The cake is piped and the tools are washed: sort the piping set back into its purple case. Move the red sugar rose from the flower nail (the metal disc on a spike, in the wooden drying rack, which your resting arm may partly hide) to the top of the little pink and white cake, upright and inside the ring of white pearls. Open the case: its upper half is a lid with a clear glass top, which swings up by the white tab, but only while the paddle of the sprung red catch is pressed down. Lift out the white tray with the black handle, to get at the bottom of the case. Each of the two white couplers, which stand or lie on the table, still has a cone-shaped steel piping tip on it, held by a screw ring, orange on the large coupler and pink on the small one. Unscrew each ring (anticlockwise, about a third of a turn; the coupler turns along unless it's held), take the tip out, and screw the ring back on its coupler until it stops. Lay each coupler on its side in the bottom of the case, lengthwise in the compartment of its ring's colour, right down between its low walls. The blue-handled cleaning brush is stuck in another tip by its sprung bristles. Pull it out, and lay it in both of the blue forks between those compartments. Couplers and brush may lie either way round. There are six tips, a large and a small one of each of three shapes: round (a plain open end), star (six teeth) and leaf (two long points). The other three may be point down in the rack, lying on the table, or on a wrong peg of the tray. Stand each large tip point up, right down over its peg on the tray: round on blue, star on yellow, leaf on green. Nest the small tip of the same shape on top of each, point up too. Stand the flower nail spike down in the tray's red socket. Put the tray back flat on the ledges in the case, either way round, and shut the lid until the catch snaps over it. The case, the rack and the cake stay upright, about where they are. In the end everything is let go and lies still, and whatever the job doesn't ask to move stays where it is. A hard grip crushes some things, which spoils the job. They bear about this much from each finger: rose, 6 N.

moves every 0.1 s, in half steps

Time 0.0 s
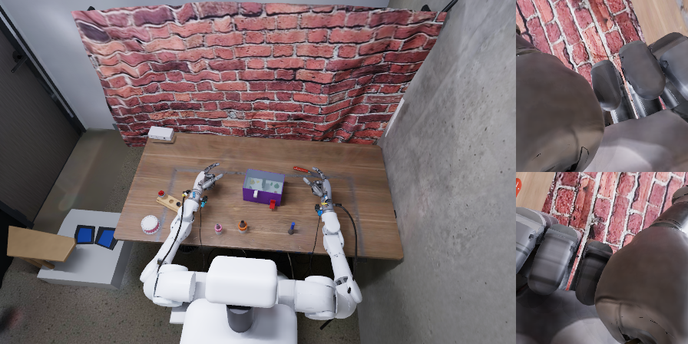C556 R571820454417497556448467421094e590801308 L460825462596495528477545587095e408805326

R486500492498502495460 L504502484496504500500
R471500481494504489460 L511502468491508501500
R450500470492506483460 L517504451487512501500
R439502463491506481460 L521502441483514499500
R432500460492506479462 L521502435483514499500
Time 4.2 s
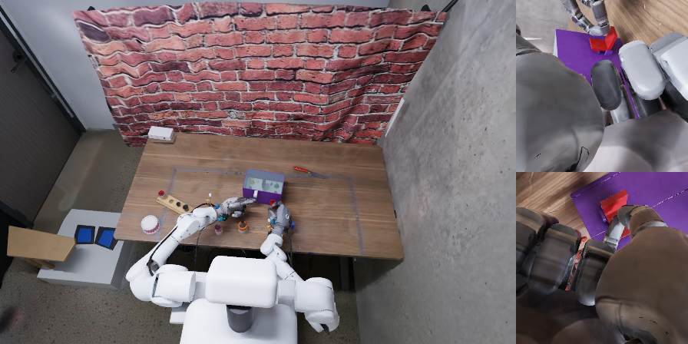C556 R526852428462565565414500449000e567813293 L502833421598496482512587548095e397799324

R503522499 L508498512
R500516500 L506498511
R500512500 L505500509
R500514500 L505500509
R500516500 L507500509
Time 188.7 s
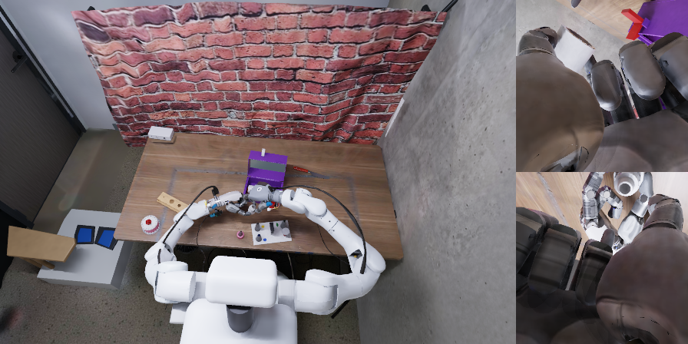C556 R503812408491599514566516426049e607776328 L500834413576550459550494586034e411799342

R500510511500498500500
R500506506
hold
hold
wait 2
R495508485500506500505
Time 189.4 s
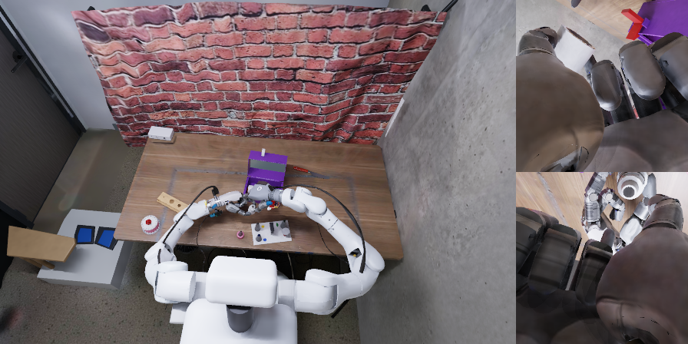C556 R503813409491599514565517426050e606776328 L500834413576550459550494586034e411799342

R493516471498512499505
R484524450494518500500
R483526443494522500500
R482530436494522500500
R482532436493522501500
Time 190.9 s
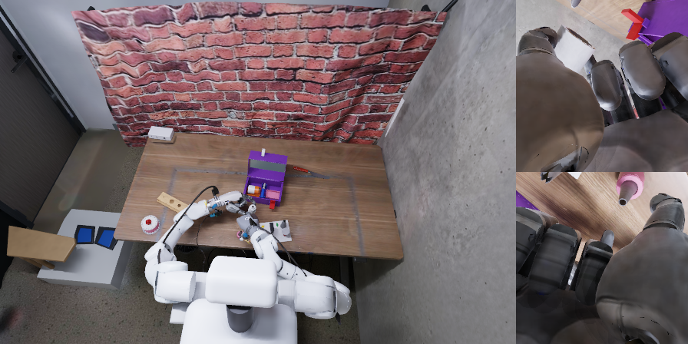C556 R488843387498600503506503400053e580807307 L500834413576550459550494586034e411799342

R488546523492518499500
R493534521494516498500
R496530509496508498500
R501528503
R500524500
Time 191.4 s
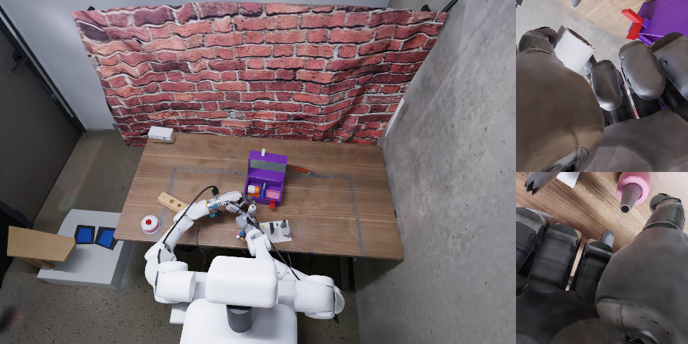C556 R487850391499600501498500400053e573810308 L500834413576550459550494586034e411799342

R501522498497502501500
R499520497
R501518498
R502516501
R502514501498502499500
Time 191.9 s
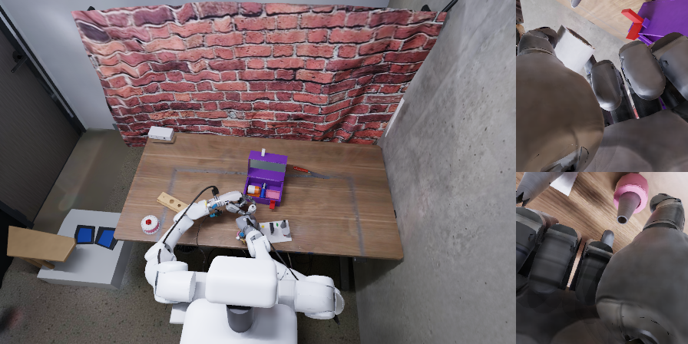C556 R487854391499600500497500400053e573810307 L500834413576550459550494586034e411799342

R502508501
hold
hold
hold
R500508500500502500479
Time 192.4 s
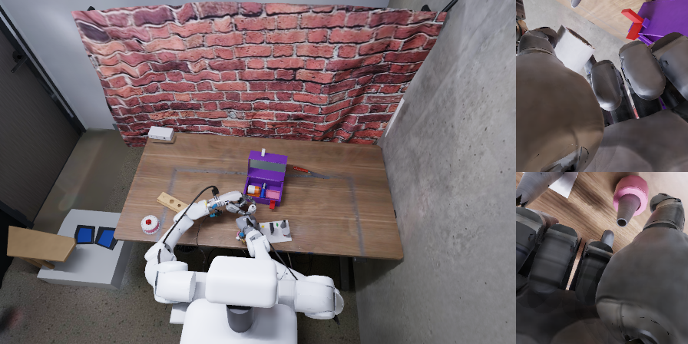C556 R487855391499600499496499400049e572810307 L500834413576550459550494586034e411799342

R499514502500502500479
R497516501500500500491
R498510499
R499504497
hold
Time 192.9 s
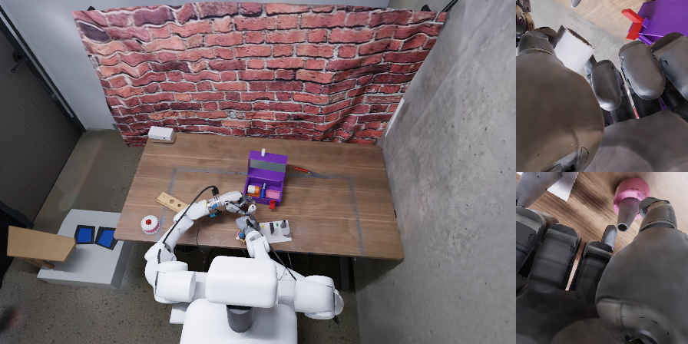C556 R487857392499600500496500400034e572810306 L500834413576550459550494586034e411799342

hold
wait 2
R498502499500500500466
R498502499500500500466
R498502499500500500491
R501502498500500500491
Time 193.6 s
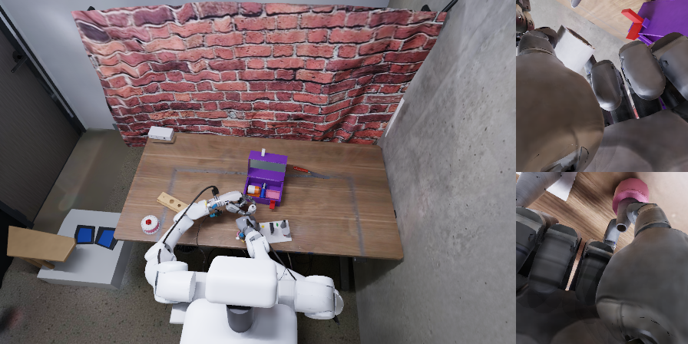C556 R487857392499600500496500400012e571810306 L500834413576550459550494586034e411799342

R501502498500500500491
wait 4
R498502499
R498504499
R498508499
R499510497
R499512497
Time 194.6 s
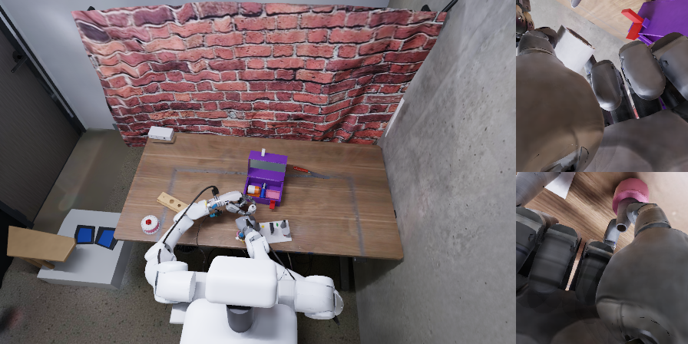C556 R486857392498600501496501400012e571811306 L500834413576550459550494586034e411799342

R500516496
R500514496
R500514494
R501514492
R503514493
R503514493
R503514493
R503514493
R503514493
R501516492
R499516491
R498518488
R497520486
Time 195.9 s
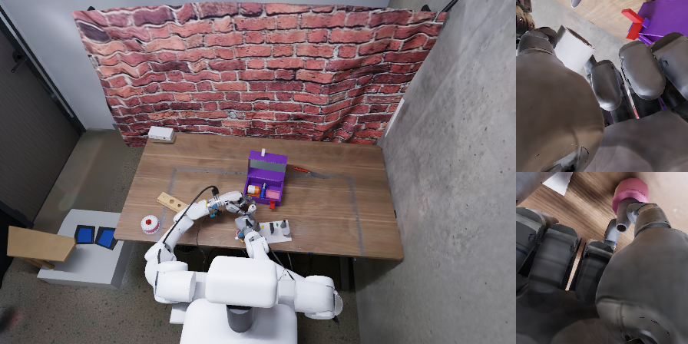C556 R485857393498600502496502400012e571811306 L500834413576550459550494586034e411799342

R495520485
R495522485
R496522483494498498491
R499522482494498498491
R501522483494498498491
R501522483494498498491
R501522483494498498491
R501522483494498498491
R501522483493498497491
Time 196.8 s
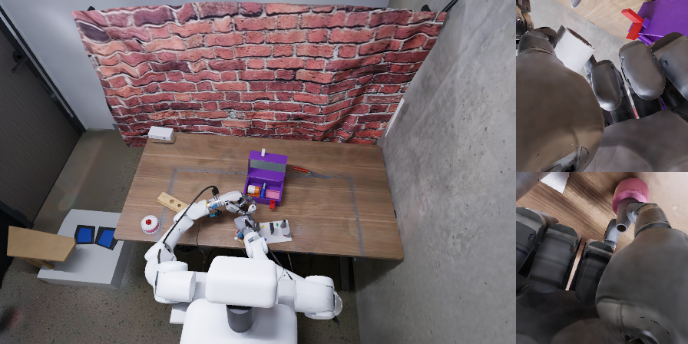C556 R485857393498600503495503400012e570811306 L500834413576550459550494586034e411799342

R501522483493500497491
R501522483492500499491
R500522485492498499491
R500522485490498498491
R500520485488498497491
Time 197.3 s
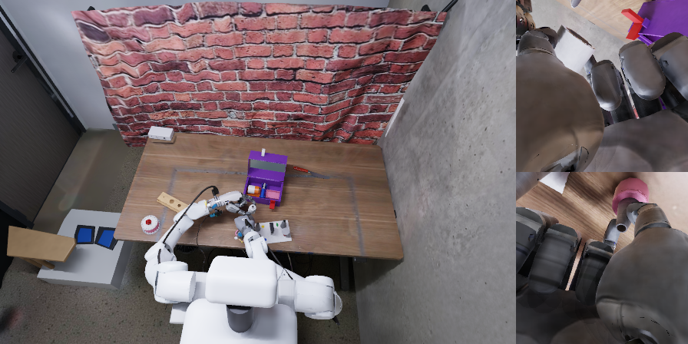C556 R484857393498600501495501400012e570811306 L500834413576550459550494586034e411799342

R502520486487498499491
R502520486489498500491
R502520486490498498491
R502520486488500497491
R501520487488500497491
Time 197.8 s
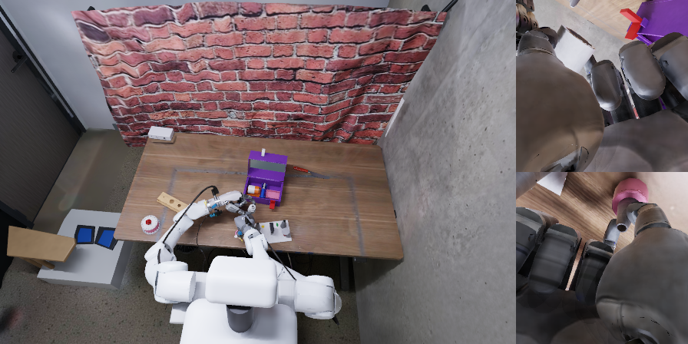C556 R484857393498600497495497400012e569811308 L499834414577550460549494587034e411799342

R503520488490498498491
R505520489490498498491
R505520489488500497491 L503498497
R505520489490500498491 L504498495
R505520489492500499491 L505498493
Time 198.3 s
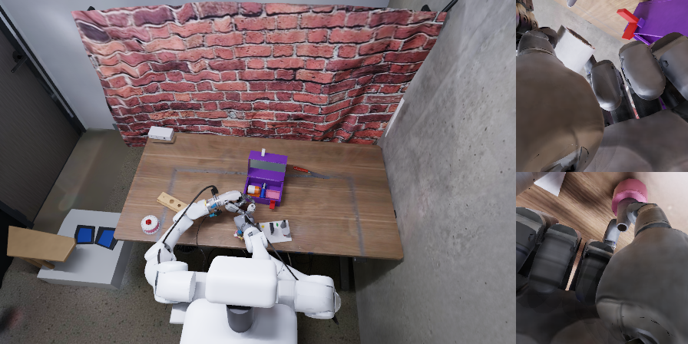C556 R484857393498600494496494400012e568811309 L499835414577550460549494587034e411799342

R505520489494500498491 L503496493
R505520489494500498491 L505496493
R505522489494500498491 L505496493
R507520490494500498491 L505496493
R507520490494500498491 L505496493
R507520490494500498491 L505496493
R505522489494500498491 L502494501
R505524487494500498491 L500492511
R507524488494500498491 L497490518
